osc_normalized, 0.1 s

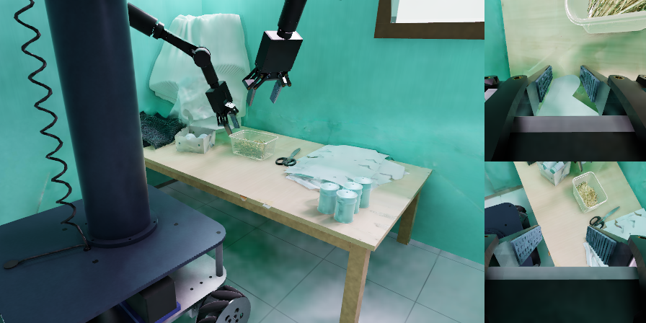R 401 -134 270, 17 48 -86, 95 -32 1, 70. L 639 228 66, 40 -8 -91, -91 -19 -38, 45. Camera -319 -758 452, 67 65 -36, 70 -72 0

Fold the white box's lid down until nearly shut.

[0.000, 0.000, 0.000, 0.000, 0.000, 0.000, -0.71, -0.001, -0.013, 0.009, 0.019, -0.045, -0.050, -0.05]
